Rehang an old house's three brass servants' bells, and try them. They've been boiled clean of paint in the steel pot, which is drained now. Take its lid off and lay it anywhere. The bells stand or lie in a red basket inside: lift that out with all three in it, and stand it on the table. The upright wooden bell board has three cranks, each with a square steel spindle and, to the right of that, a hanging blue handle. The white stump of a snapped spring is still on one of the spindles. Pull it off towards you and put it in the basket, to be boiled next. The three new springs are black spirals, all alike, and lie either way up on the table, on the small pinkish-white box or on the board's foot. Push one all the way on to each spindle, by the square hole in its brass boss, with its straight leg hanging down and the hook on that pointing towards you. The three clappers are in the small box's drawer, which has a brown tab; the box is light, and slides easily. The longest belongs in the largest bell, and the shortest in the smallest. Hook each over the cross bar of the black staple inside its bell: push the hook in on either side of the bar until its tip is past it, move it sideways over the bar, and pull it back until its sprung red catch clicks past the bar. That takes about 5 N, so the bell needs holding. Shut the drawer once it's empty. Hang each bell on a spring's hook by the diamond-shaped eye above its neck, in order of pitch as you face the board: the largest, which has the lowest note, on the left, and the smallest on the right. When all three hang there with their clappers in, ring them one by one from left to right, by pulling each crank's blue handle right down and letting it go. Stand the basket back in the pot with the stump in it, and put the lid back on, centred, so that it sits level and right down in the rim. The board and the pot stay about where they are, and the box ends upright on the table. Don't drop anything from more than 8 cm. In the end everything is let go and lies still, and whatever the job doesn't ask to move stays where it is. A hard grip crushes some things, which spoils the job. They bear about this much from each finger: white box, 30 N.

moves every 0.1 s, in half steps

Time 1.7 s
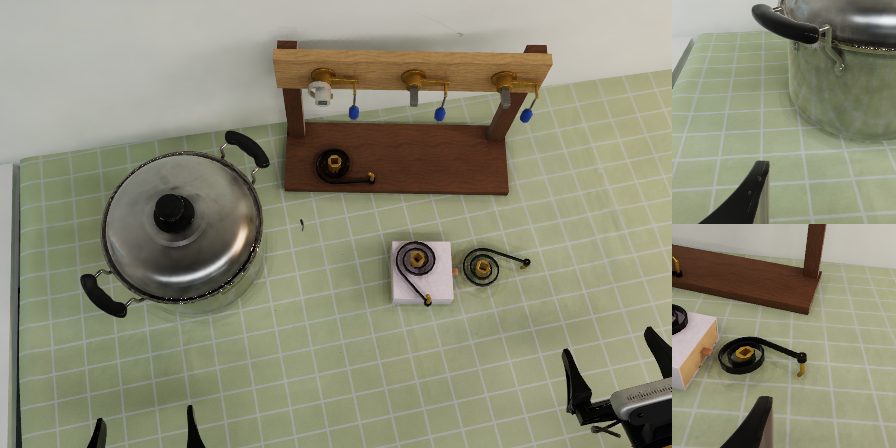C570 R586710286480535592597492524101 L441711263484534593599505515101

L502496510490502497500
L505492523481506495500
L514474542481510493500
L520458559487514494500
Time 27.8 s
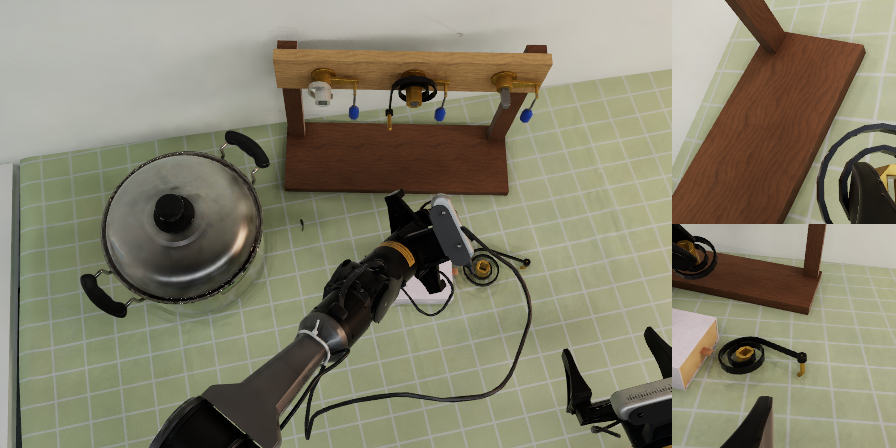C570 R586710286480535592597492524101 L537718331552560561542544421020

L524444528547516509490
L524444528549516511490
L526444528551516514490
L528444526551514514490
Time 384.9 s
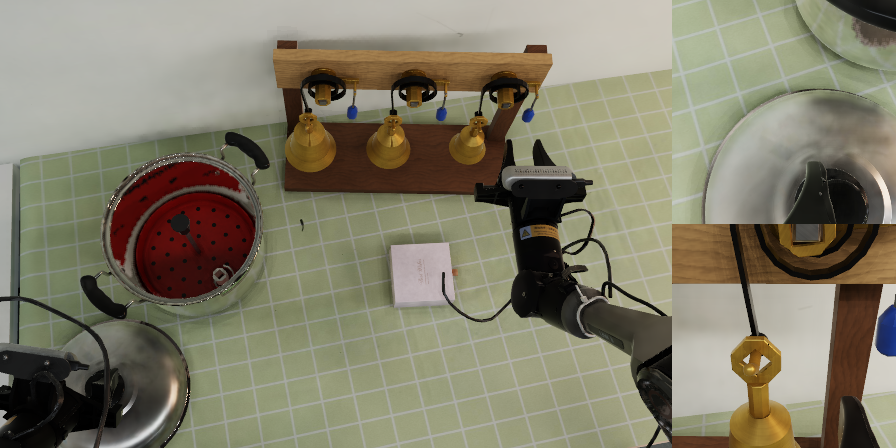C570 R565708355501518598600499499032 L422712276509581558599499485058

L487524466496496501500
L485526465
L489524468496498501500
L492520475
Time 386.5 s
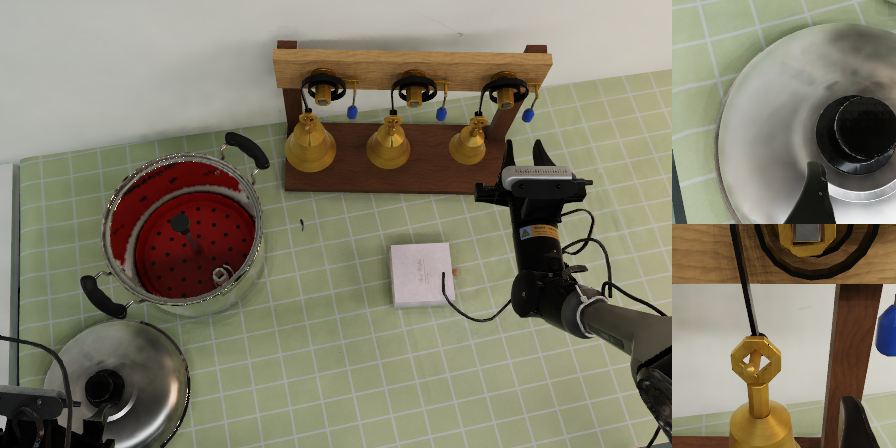C570 R565708355501518598600499499032 L418719265505583556600500491058

L502504500
L502504500
hold
hold
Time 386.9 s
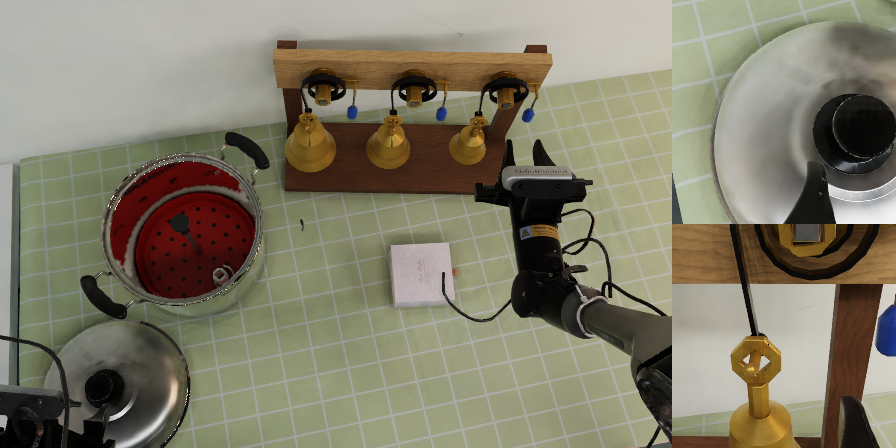C570 R565708355501518598600499499032 L418719265506583556600499490058

hold
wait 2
L502514512
L504528525
L503538535
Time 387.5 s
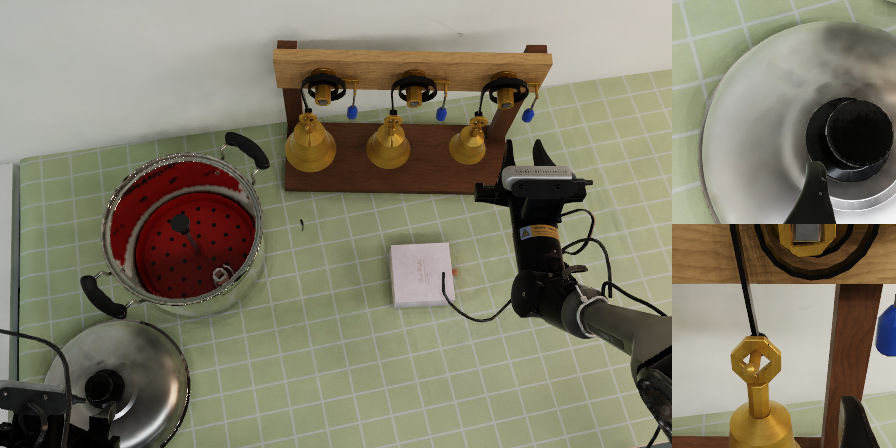C570 R565708355501518598600499499032 L419722267508583555599497489058

L498542538
L497538534
L498536530
L498530524
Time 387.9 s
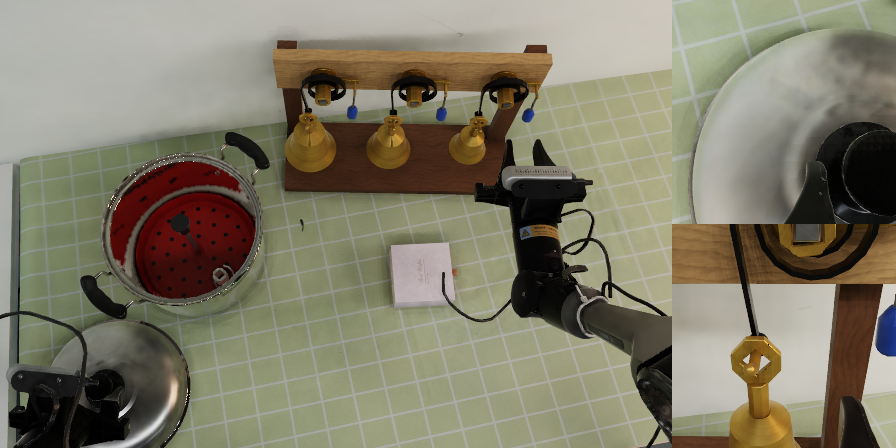C570 R565708355501518598600499499032 L419728272507583555599498490058

L499528522
L498518514
L497508508
L497502504500498502460
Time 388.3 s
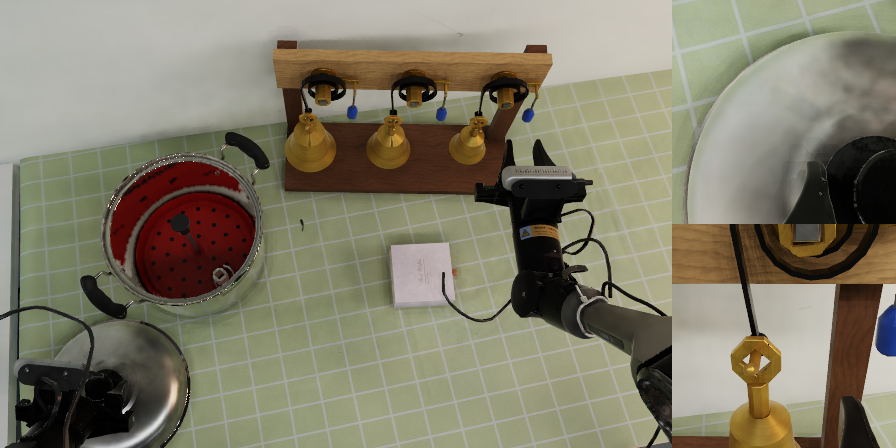C570 R565708355501518598600499499032 L419731274507583556599498490051

L500502502500500502460
L500500502500500502460
L500500502500500502465
L500502502500498502465
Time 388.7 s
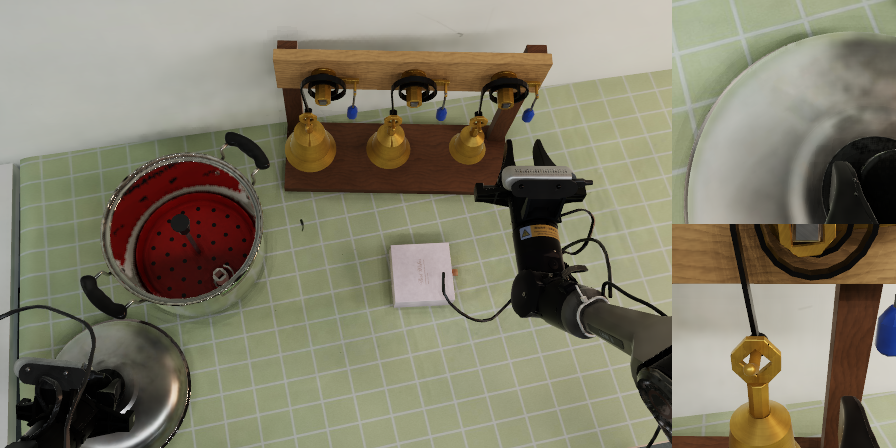C570 R565708355501518598600499499032 L419731274507583556599499490037

L498500500500498502465
L496480499
L496458499
L508446497500502502490
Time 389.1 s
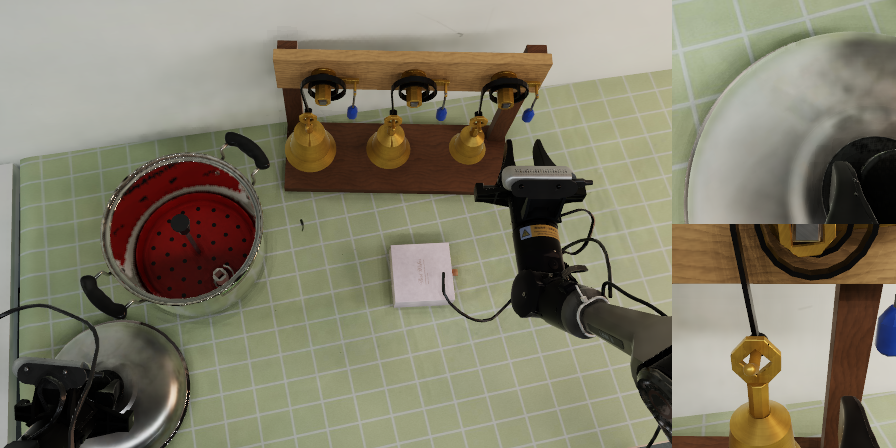C570 R565708355501518598600499499032 L419729274506584554600499491037

L527440498502504500490
L552448491503508496490
L571458484501510494490
L571466482499510494490
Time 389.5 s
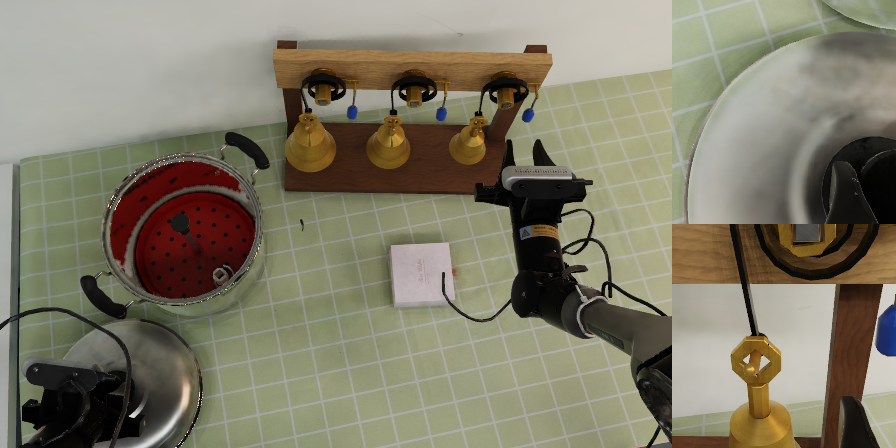C570 R565708355501518598600499499032 L427722272509583555599498487037

L574466479497510493490
L576462477497510493490
L572460478497508495490
L574448479497510495490
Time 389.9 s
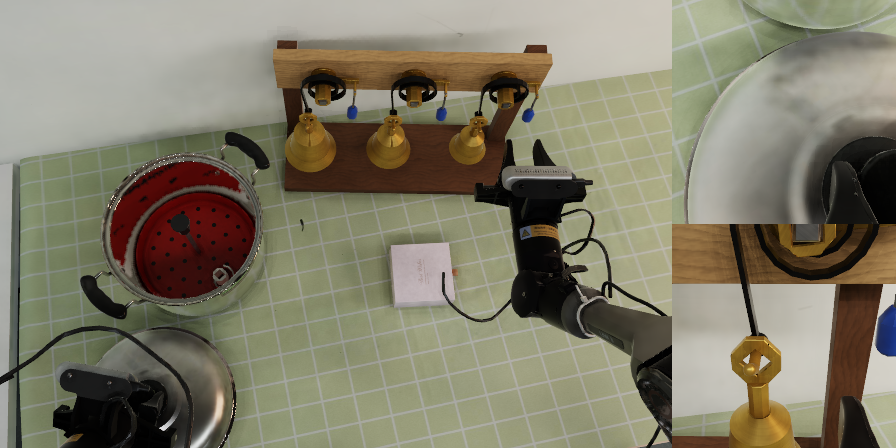C570 R565708355501518598600499499032 L440717269515584552598495480037

L574434479497510495490
L570410488501510496490
L565398496505510497490
L551394510507510497490
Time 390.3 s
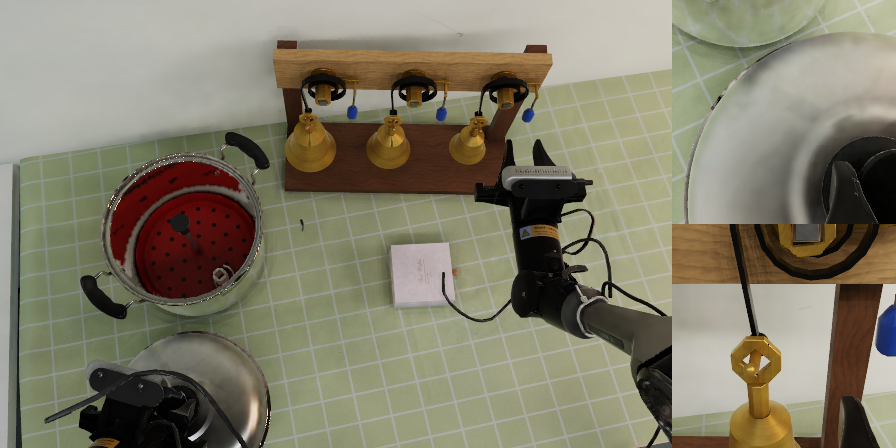C570 R565708355501518598600499499032 L452705267522585549596492472037

L541396522508508497490
L528402541510506499490
L518410553510506499490
L506426568508502501490
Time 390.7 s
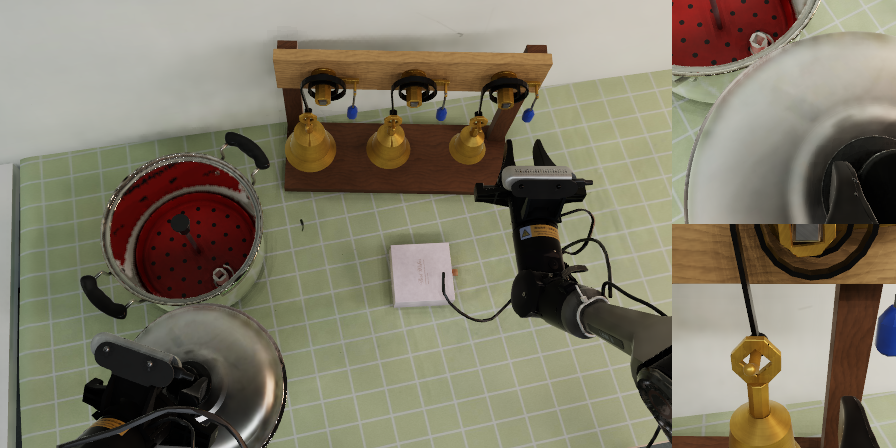C570 R565708355501518598600499499032 L457691273525582551594492466037

L499438577508502503490
L496450568506500503490
L489460575507498505490
L485468585507496505490
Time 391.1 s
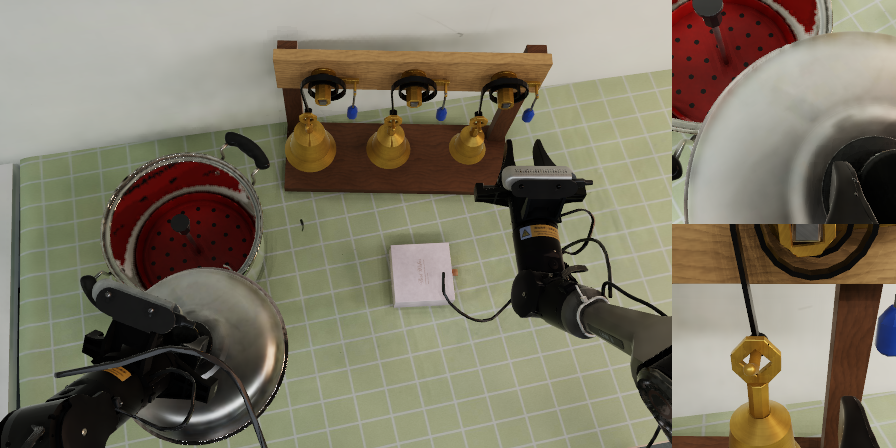C570 R565708355501518598600499499032 L457686284525583549593493465037

L485468589509496505490
L480474592509496505490
L478480592507498505490
L479484590507498507490
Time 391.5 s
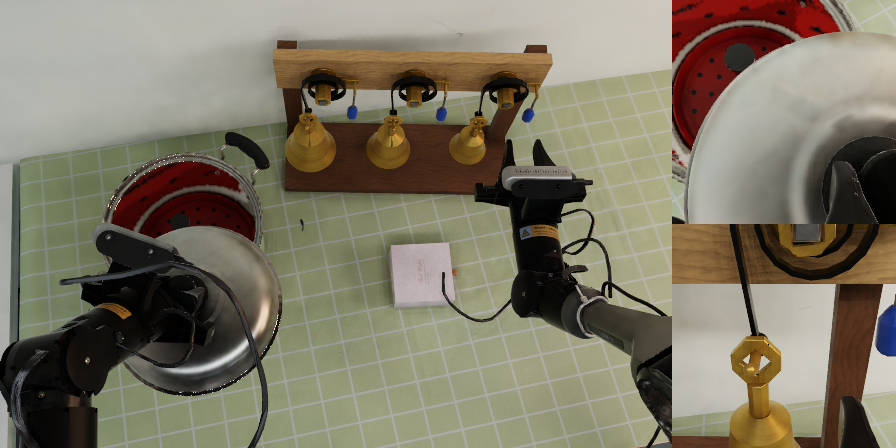C570 R565708355501518598600499499032 L455686298524584549594494465037

L474490591507498507490
L470492591509498507490
L469494588509498507490
L467498588509498505490
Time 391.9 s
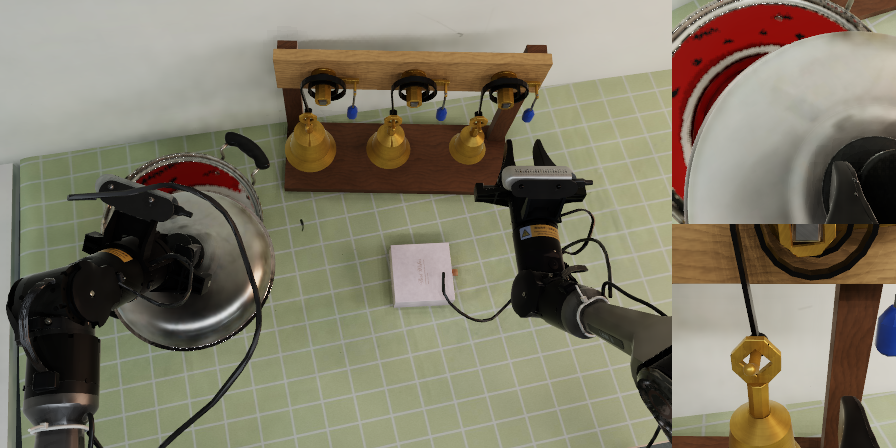C570 R565708355501518598600499499032 L452689312522585548594496465037

L468500582509498505490
L469498572511498506490
L474490555512498504490
L477488547512498504490
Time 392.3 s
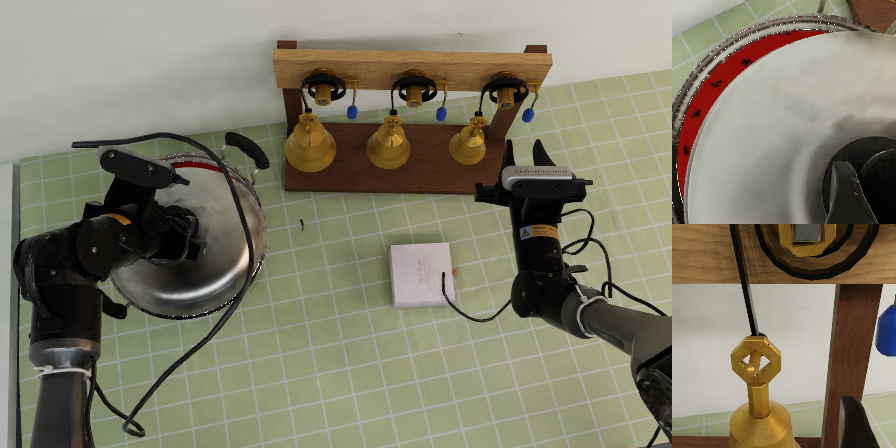C570 R565708355501518598600499499032 L449693321521585548593497464037

L478486541510498503490
L480486538510498501490
L481484532510498501490
L484480524510498501490
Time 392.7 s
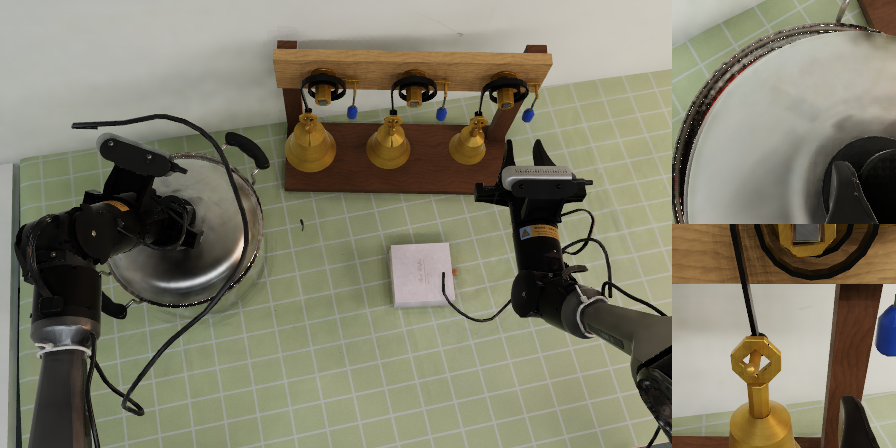C570 R565708355501518598600499499032 L448696325520586548593498464037

L487480518510498501490
L490484515510498501490
L490488515510496501490
L490492513510496501490
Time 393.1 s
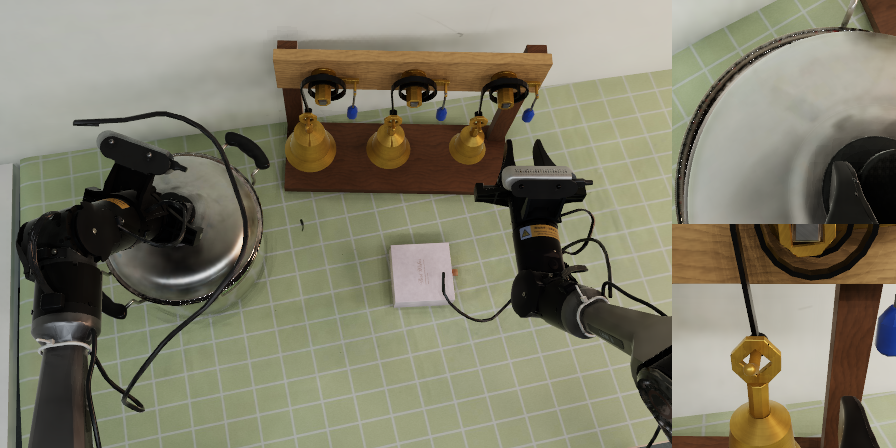C570 R565708355501518598600499499032 L447696326520585549593499464037

L490494511508496501490
L491490509508498501490
L493484509508498499490
L493482507508498499490
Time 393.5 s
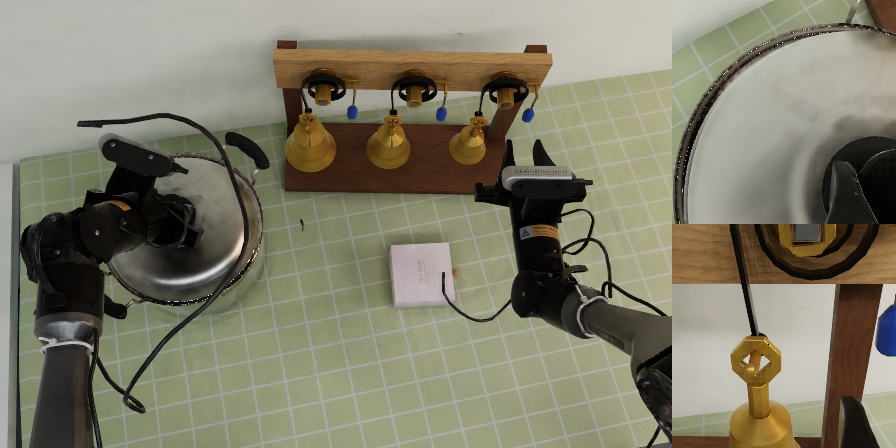C570 R565708355501518598600499499032 L447698327520585549593499464037

L493480507508498499490
L491480509508498501490
L491478509508498501490
L491480507508498501490
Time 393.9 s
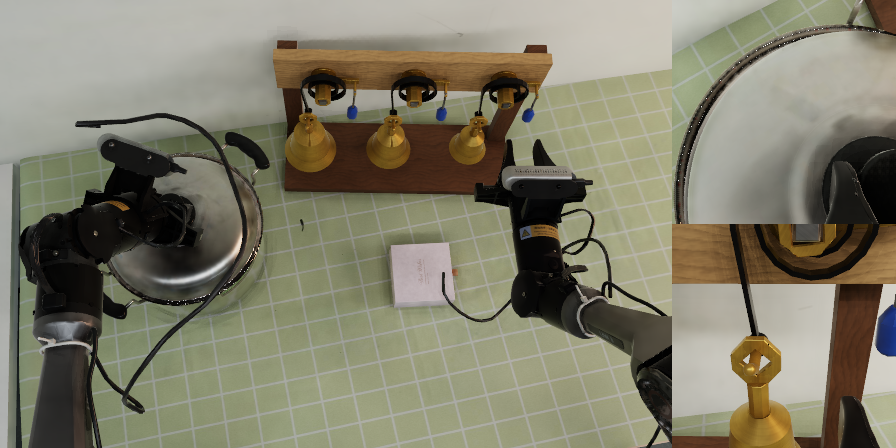C570 R565708355501518598600499499032 L447698327520585549593499465037

L495482505506498501490
L497484504
L500486502
L500490500
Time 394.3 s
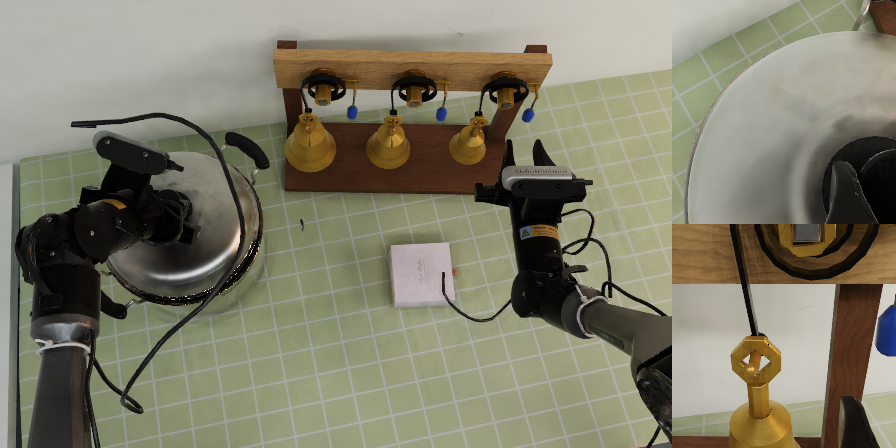C570 R565708355501518598600499499032 L446696328519584551594500465037

L500496500
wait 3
L502506500
L502510500
L504516501
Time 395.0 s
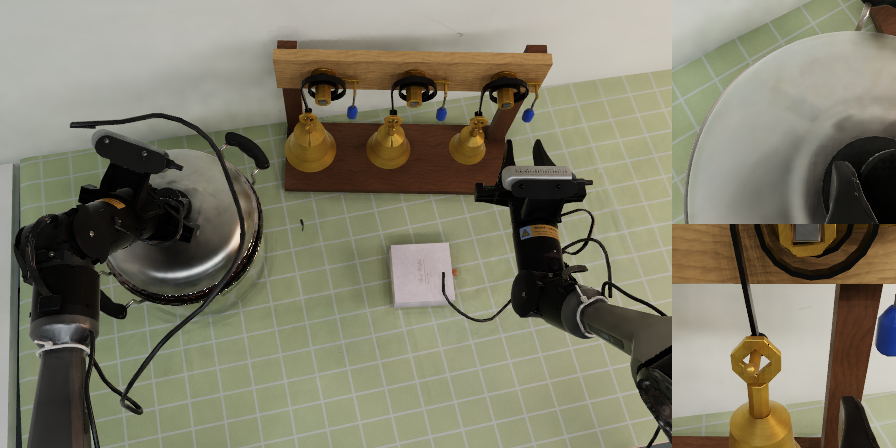C570 R565708355501518598600499499032 L446696328519583552594500465037

L506520499
L507524497
L505524497
L505524497
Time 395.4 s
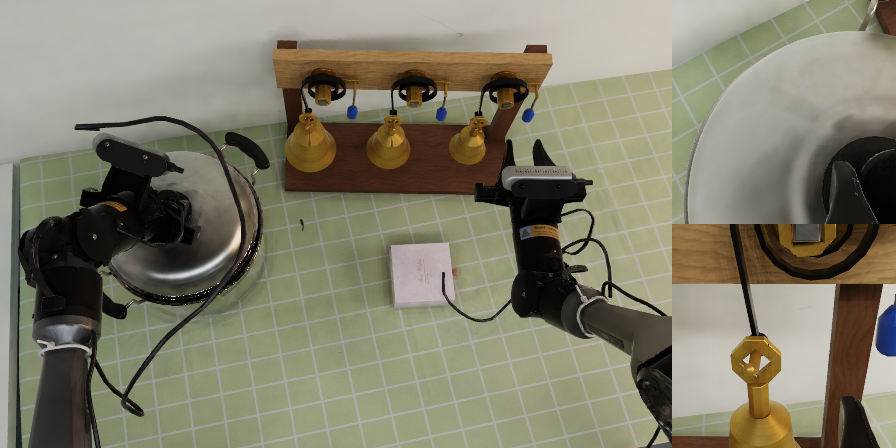C570 R565708355501518598600499499032 L446698328519583553594500466037

L507524497
L507524497
L507524497
L507520497
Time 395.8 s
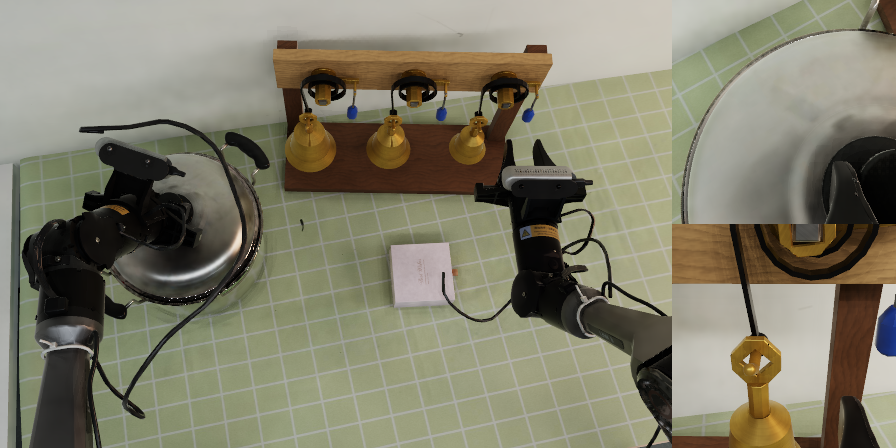C570 R565708355501518598600499499032 L446700328519583553594501466037

L504516499
L505514497498504500523
L507514497498502500523
L507514497498502500519
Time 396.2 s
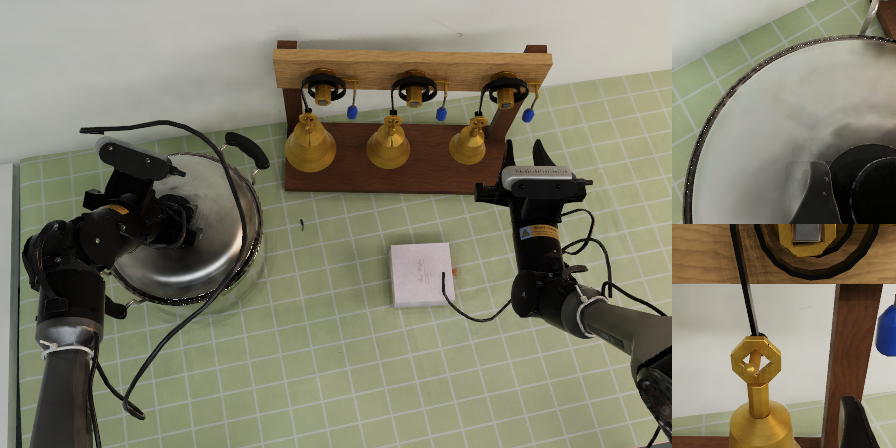C570 R565708355501518598600499499032 L446699329519582554594501466057

L507518495
L505520493494502499500
L505516495
L505512497
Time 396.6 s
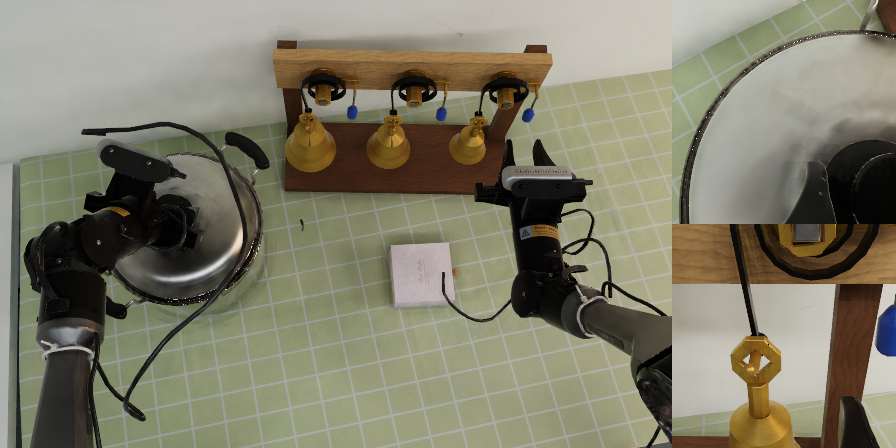C570 R565708355501518598600499499032 L446700328519582554594501466058

L498494488
L489478476
L487458466
L482440457
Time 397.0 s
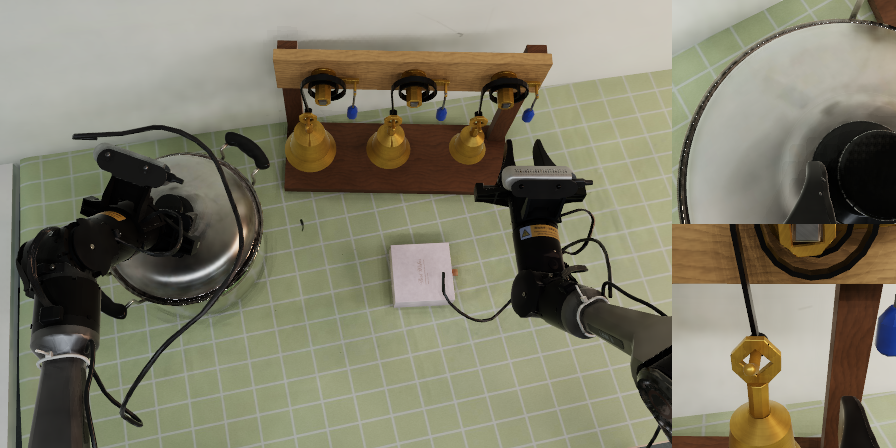C570 R565708355501518598600499499032 L446698324520583552594500465058

L483440463500500502500
L484446469
L489464480
L488480488
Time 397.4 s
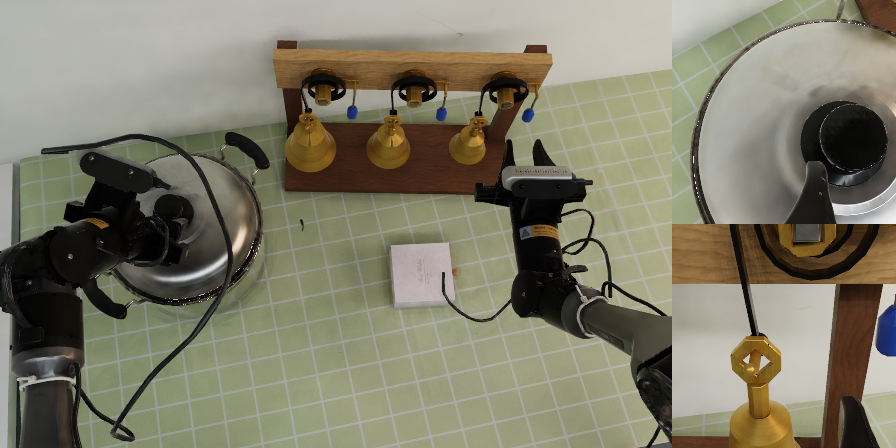C570 R565708355501518598600499499032 L445691320521583552593500463058

L489488494
L490490499
L490490499
L490490499
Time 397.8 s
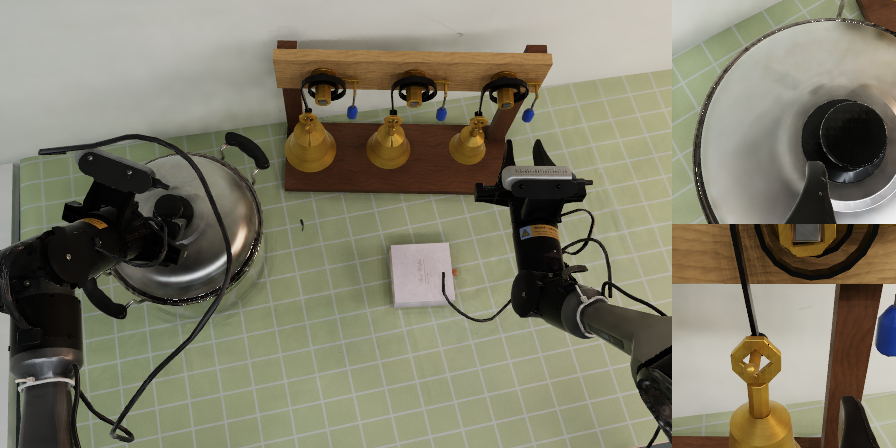C570 R565708355501518598600499499032 L444690320520583552593500464058

L492492497
L494496497
L496498499
hold
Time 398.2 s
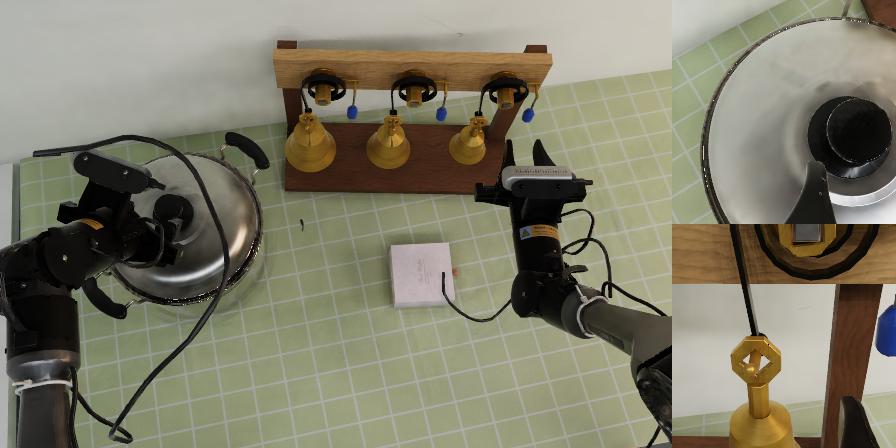C570 R565708355501518598600499499032 L443689320519583552593501464058

hold
hold
hold
hold
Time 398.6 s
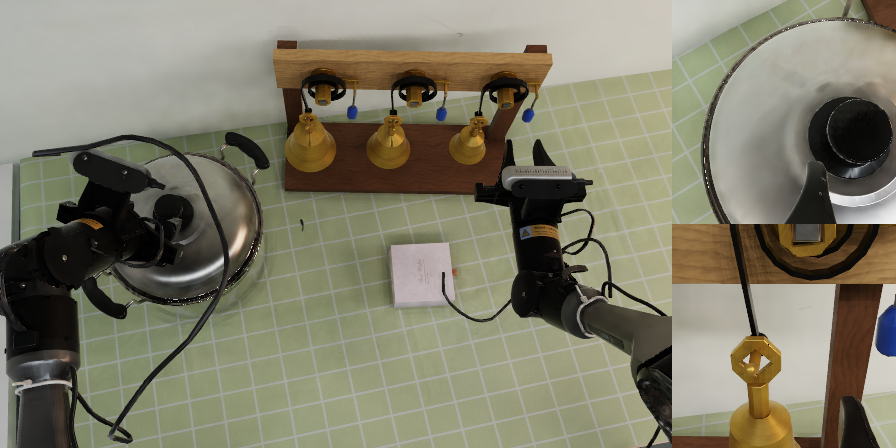C570 R565708355501518598600499499032 L443689320519583552593501464058

hold
hold
hold
hold
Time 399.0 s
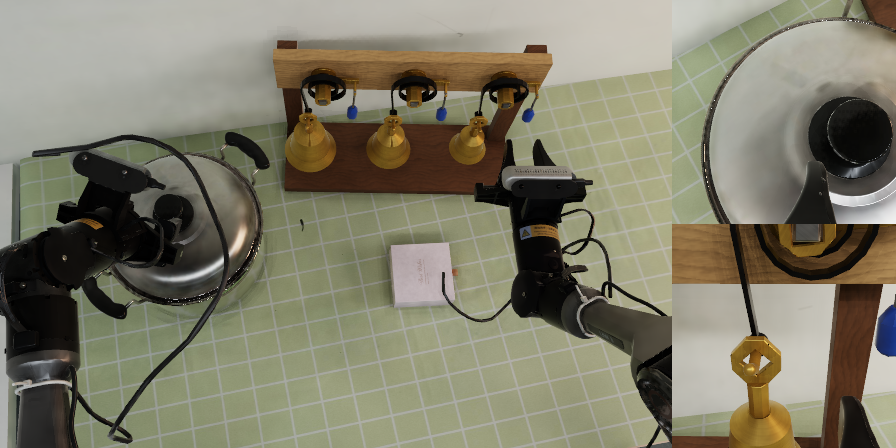C570 R565708355501518598600499499032 L443689320519583552593501464058

hold
hold
hold
hold
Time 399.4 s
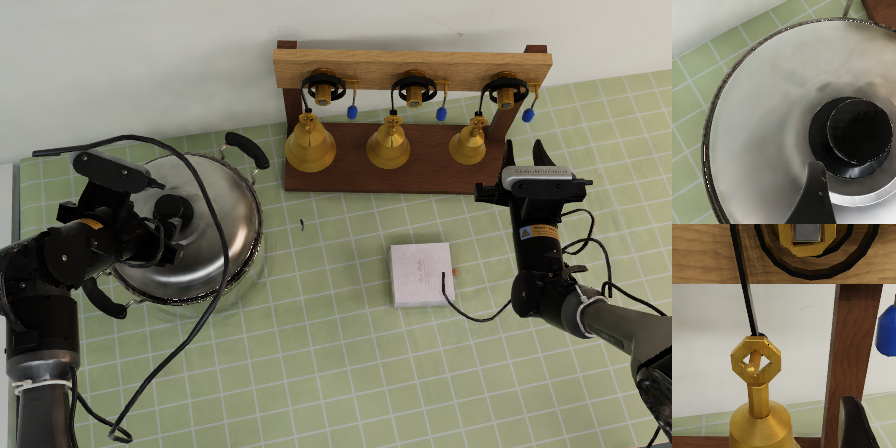C570 R565708355501518598600499499032 L443689320519583552593501464058

done
